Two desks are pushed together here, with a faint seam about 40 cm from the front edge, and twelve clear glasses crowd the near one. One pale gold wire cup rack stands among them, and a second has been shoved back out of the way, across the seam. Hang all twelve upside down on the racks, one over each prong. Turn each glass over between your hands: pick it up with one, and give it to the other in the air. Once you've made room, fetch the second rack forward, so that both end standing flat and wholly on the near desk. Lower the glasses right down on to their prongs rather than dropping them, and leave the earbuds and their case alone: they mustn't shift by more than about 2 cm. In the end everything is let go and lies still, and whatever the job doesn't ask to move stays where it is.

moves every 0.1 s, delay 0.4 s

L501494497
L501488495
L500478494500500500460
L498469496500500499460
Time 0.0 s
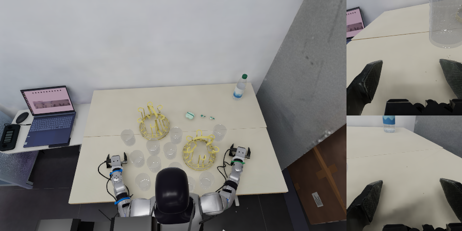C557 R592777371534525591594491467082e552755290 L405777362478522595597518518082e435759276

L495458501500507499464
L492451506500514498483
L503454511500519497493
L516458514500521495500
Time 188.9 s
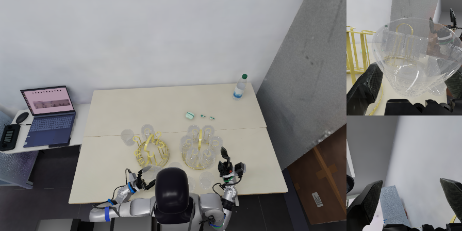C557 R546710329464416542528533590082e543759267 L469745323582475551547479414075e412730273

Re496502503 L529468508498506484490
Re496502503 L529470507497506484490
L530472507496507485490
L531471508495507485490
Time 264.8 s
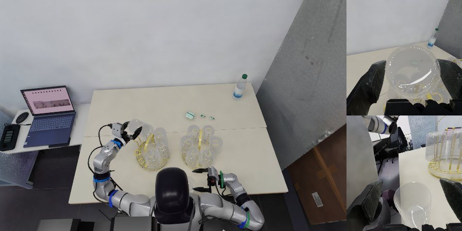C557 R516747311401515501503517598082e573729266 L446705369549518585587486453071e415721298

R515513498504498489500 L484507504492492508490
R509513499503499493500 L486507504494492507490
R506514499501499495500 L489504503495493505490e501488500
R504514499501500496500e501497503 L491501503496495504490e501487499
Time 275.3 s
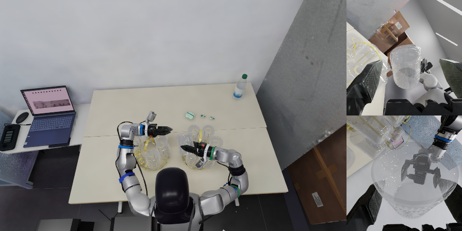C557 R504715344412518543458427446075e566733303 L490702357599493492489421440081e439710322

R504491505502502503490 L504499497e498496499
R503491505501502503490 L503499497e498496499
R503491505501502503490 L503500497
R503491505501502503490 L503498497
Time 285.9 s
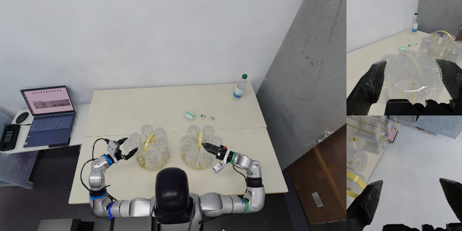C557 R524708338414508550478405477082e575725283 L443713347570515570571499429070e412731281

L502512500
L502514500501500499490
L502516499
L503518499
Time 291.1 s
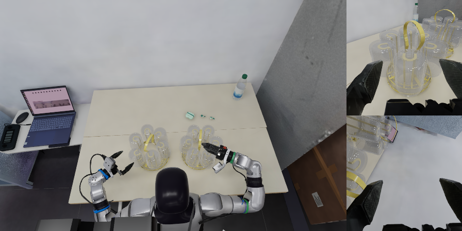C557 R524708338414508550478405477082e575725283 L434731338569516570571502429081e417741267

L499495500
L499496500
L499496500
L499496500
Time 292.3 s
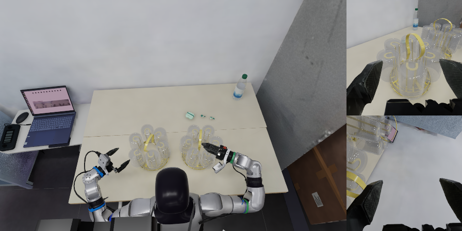C557 R524708338414508550478405477082e575725283 L432725338570514570571501429081e415737268

hold
hold
hold
hold
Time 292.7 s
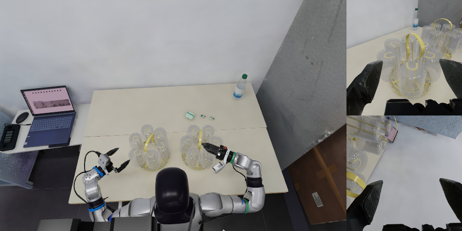C557 R524708338414508550478405477082e575725283 L432725338570514570571501429081e415737268

hold
hold
hold
hold
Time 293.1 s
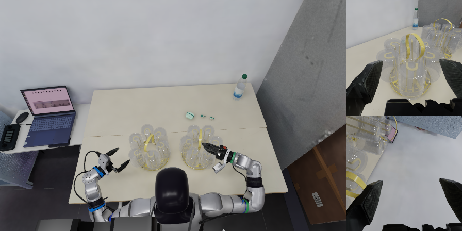C557 R524708338414508550478405477082e575725283 L432725338570514570571501429081e415737268

done
